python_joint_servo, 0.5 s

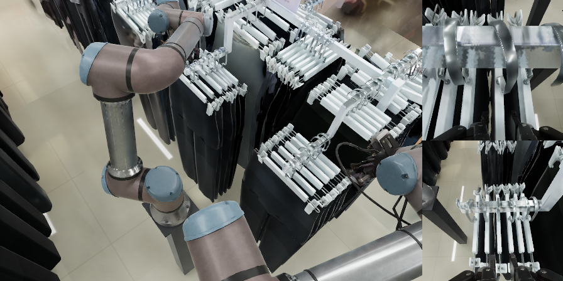R joints 73 -103 98 -76 -63 -289, 417 -116 1322, 0 47 -88, 100 1 0, 21. L joints 129 -72 89 -90 -109 -46, 379 626 1142, -1 -42 -91, -100 1 0, 29. Camera -163 -208 2127, 34 43 -84, 79 -62 0
right.servo_j([1.266, -1.793, 1.718, -1.332, -1.097, -5.049])
right.gripper.move(0.021)
left.servo_j([2.259, -1.249, 1.552, -1.576, -1.901, -0.810])
left.gripper.move(0.029)

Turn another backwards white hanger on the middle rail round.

right.gripper.move(0.020)
left.servo_j([2.255, -1.250, 1.571, -1.595, -1.903, -0.815])
left.gripper.move(0.030)
